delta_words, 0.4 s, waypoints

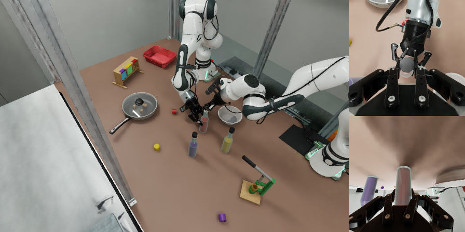R 192 1018 815, 53 49 -69, 79 2 61, 51. L 191 873 818, -42 84 35, 61 -1 79, 29. Camera 1100, 0 76 65, 100 0 0

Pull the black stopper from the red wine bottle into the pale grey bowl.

R left 1 down 20 away 3 tipaway 1 close 41 L right 1 up 65 ccw 1 tipleft 2 close 29
